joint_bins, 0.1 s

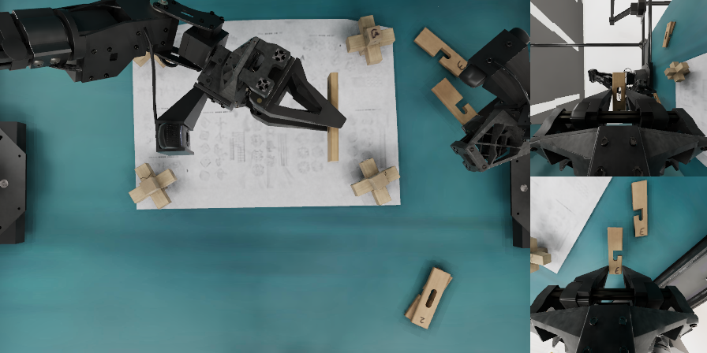R joints -26 -23 69 -10 34 33, 96 -308 46, 17 13 -98, 65 -76 1, 27. L joints 26 19 20 -113 64 -135, 68 -59 233, -50 -87 0, 0 0 -100, 27. Camera -4 6 698, 2 0 -100, 1 -100 0

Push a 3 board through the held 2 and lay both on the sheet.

128 128 128 128 128 128 0 128 128 128 128 128 128 0
